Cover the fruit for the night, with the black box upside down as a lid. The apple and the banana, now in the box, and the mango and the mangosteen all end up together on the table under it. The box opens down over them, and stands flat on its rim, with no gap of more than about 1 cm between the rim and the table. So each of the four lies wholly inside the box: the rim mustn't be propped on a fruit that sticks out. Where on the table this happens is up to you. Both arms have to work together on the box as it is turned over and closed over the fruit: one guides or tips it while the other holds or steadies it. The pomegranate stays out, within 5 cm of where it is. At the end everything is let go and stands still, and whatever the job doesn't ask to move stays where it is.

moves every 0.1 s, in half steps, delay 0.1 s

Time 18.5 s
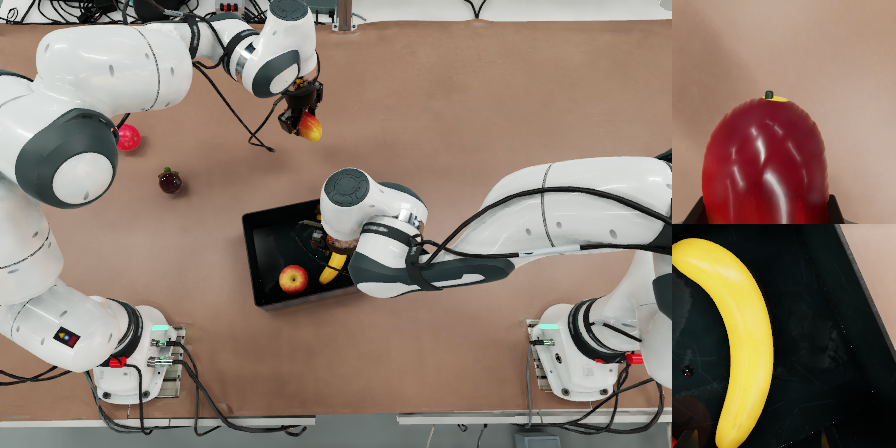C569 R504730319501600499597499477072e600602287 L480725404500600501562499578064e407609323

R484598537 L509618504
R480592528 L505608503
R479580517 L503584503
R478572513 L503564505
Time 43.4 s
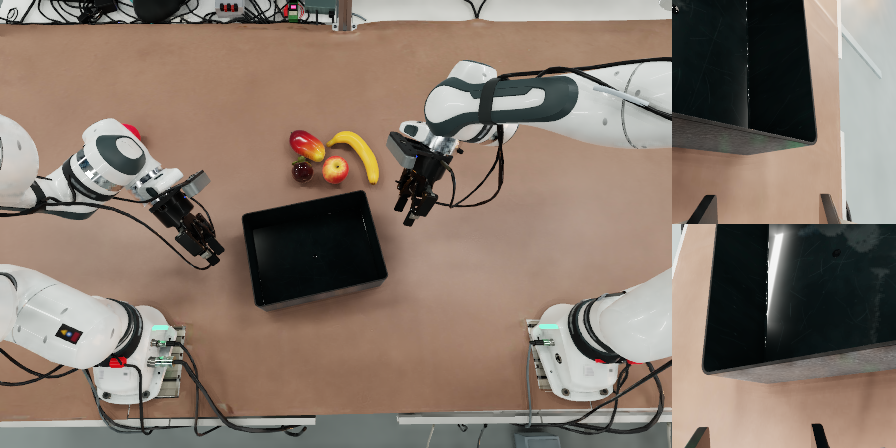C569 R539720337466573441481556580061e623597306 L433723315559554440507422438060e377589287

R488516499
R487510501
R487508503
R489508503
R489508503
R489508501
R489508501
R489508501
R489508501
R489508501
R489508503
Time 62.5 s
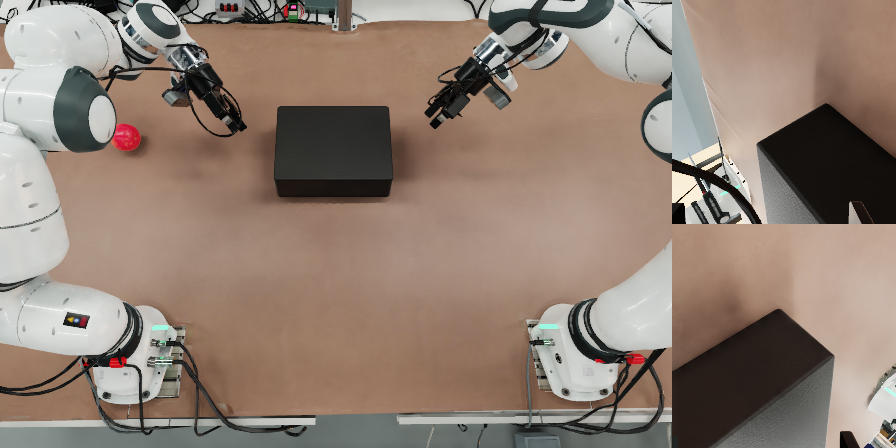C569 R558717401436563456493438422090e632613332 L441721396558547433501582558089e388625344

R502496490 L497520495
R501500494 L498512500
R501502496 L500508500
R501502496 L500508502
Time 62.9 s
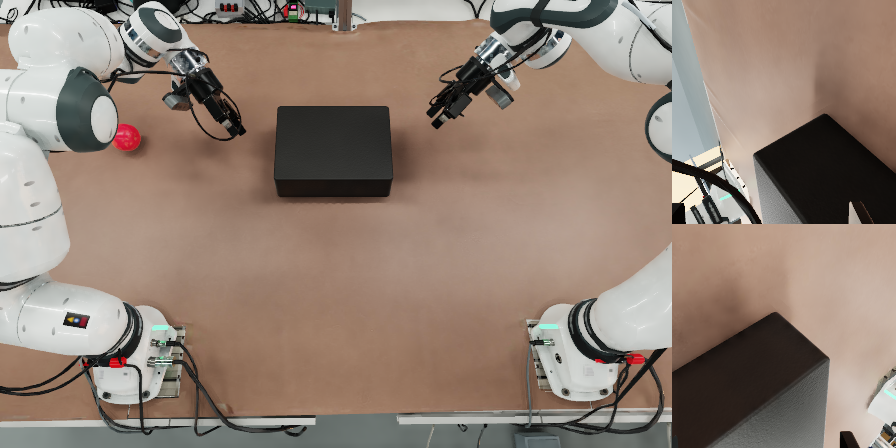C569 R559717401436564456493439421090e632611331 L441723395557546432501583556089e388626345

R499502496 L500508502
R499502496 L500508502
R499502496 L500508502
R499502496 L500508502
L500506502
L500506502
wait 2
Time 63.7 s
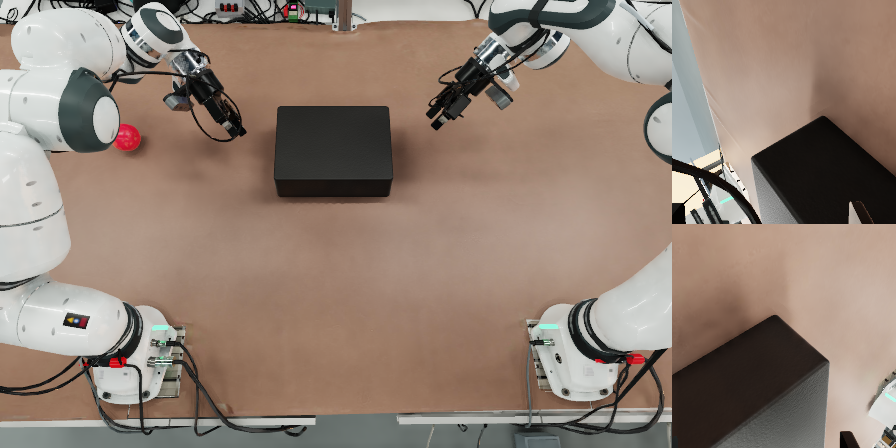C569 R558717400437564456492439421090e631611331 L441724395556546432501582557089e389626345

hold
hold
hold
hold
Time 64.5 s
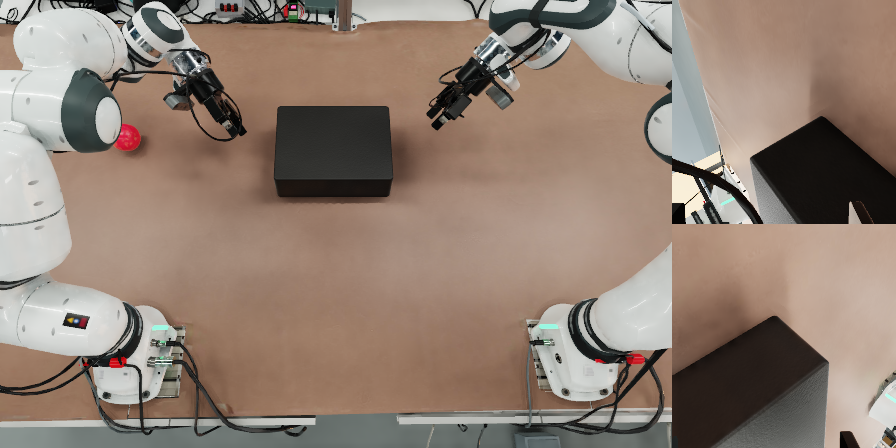C569 R559717400438564456492439421090e631611331 L440724395556546431502582557089e389627346

hold
hold
hold
hold
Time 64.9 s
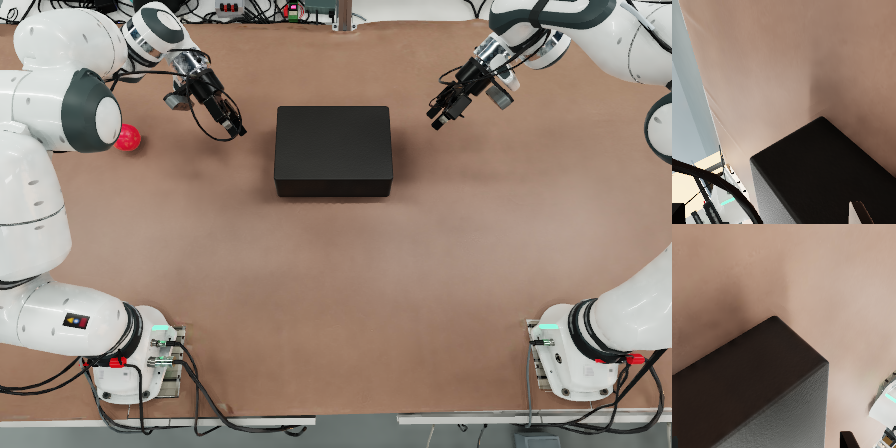C569 R559717400438564456492439421090e631611331 L440724395556546431502582557089e389627346

hold
hold
hold
hold
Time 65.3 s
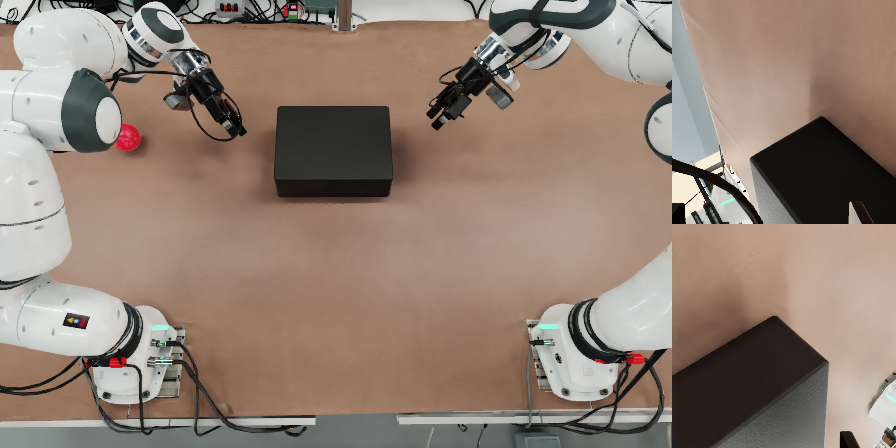C569 R559717400438564456492439421090e631611331 L440724395556546431502582557089e389627346

hold
hold
hold
hold
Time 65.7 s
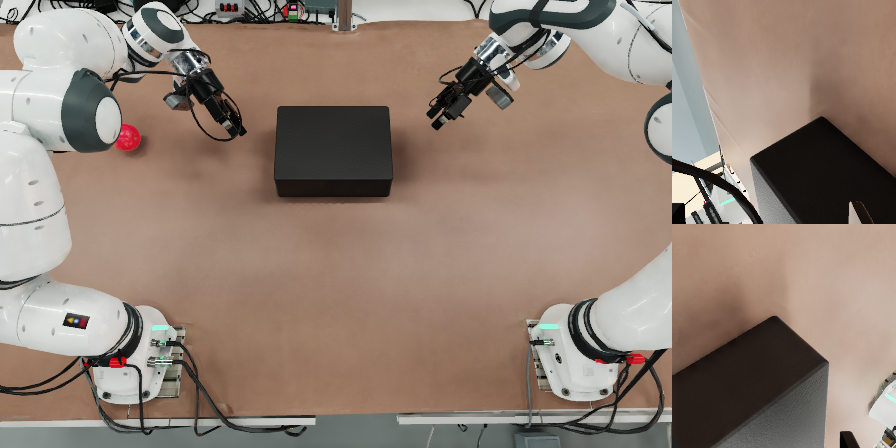C569 R559717400438564456492439421090e631611331 L440724395556546431502582557089e389627346

done
